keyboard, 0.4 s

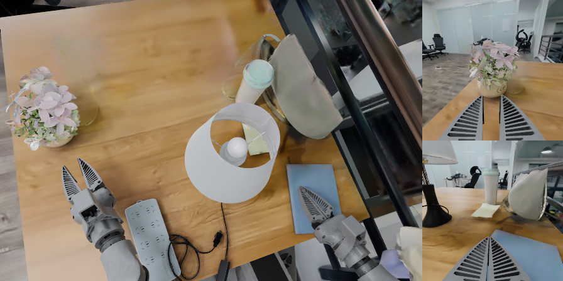R 405 833 159, -42 36 83, 89 1 45, 0. L -257 784 197, -54 33 77, 82 1 57, 33. Camera 878, 13 93 35, 99 -14 0

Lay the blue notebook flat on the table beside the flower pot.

L> a4 f2 w3
